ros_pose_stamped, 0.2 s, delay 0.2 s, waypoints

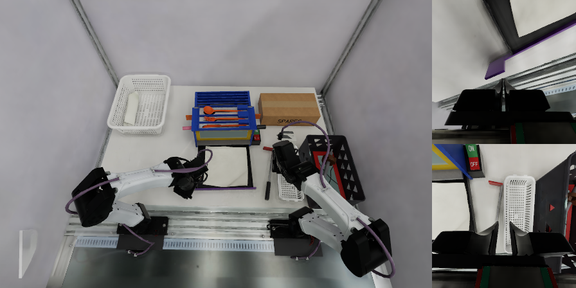R 242 -249 110, 69 -9 -72, -4 -100 9, 25. L 117 137 45, 15 -6 -99, -45 -89 -1, 0. Camera -171 2 960, 51 2 -86, 3 -100 0
right_pose: {position: {x: 0.2416, y: -0.2492, z: 0.1100}, orientation: {x: 0.928, y: -0.003, z: 0.370, w: 0.048}}
right_gripper: {position: 0.0250}
left_pose: {position: {x: 0.1173, y: 0.1369, z: 0.0453}, orientation: {x: 0.969, y: -0.233, z: 0.081, w: 0.014}}
left_gripper: {position: 0.0000}

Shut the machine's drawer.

right_pose: {position: {x: 0.2416, y: -0.2559, z: 0.1084}, orientation: {x: 0.925, y: -0.001, z: 0.375, w: 0.059}}
left_pose: {position: {x: 0.1178, y: 0.1366, z: 0.0459}, orientation: {x: 0.969, y: -0.230, z: 0.084, w: 0.013}}
